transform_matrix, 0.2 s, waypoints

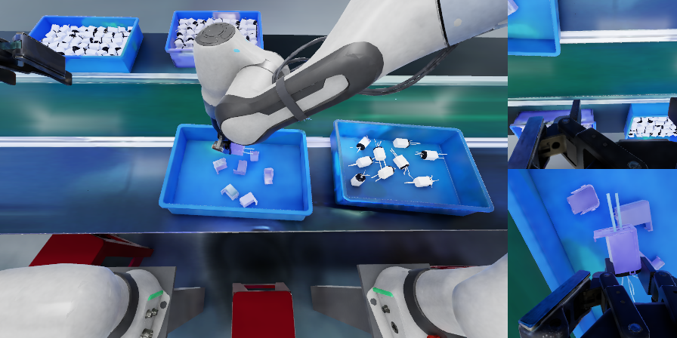R 403 108 92, 1 0 -100, -93 38 -1, 30. L 344 399 387, 44 2 -90, -1 100 2, 88. Camera 35 52 655, 46 -2 -89, -1 -100 2
right matrix: -0.380 -0.925 0.007 0.403 -0.925 0.380 0.000 0.108 -0.003 -0.006 -1.000 0.092; gripper: 0.030
left matrix: -0.898 -0.009 0.439 0.344 -0.001 1.000 0.019 0.399 -0.439 0.016 -0.898 0.387; gripper: 0.088

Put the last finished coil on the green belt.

right matrix: -0.470 -0.883 0.000 0.432 -0.883 0.470 -0.001 0.100 0.000 0.000 -1.000 0.135; gripper: 0.000
